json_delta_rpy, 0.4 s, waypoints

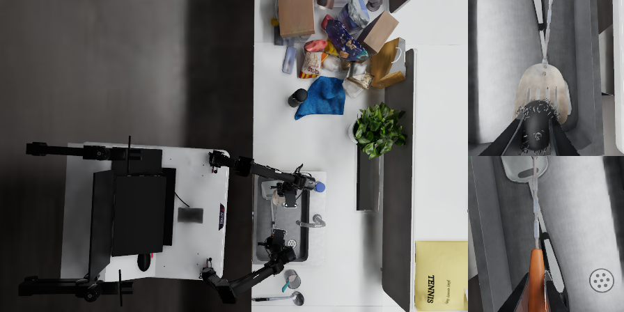R 319 -65 120, -2 42 -91, 99 -10 -7, 17. L 347 154 145, -16 -47 -87, -98 -1 18, 26. Camera 67 349 2000, 2 -1 -100, 100 6 1

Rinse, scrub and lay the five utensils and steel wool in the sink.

{"right": {"position": {"x": 0.0, "y": -0.6, "z": -0.9}, "rotation": {"roll": 0.0, "pitch": 0.1, "yaw": 0.0}, "grip": 0.00}, "left": {"position": {"x": -2.5, "y": -15.1, "z": -10.6}, "rotation": {"roll": 1.8, "pitch": 0.8, "yaw": -3.2}, "grip": 0.00}}
